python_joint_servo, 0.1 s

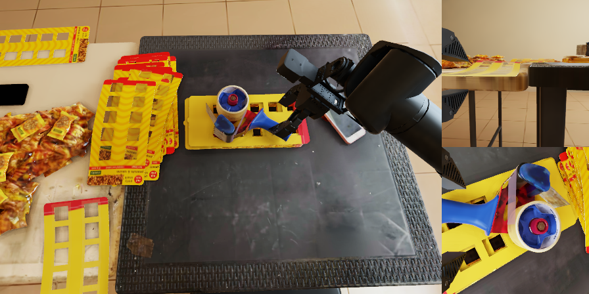R joints -63 -18 56 -88 -17 79 48, 548 5 84, 15 39 -91, 91 -40 -2, 86. L joints 75 24 30 -80 -63 -29 67, 24 516 -7, 99 8 -12, -12 -1 -99, 41. Camera 190 172 749, 39 -2 -92, -4 -100 0
right.servo_j([-1.099, -0.322, 0.982, -1.531, -0.297, 1.382, 0.837])
right.gripper.move(0.086)
left.servo_j([1.315, 0.415, 0.522, -1.397, -1.105, -0.510, 1.170])
left.gripper.move(0.041)

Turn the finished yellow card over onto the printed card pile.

right.servo_j([-1.232, -0.374, 1.015, -1.489, -0.760, 1.568, 0.370])
left.servo_j([1.294, 0.420, 0.526, -1.428, -1.086, -0.498, 1.122])
left.gripper.move(0.036)
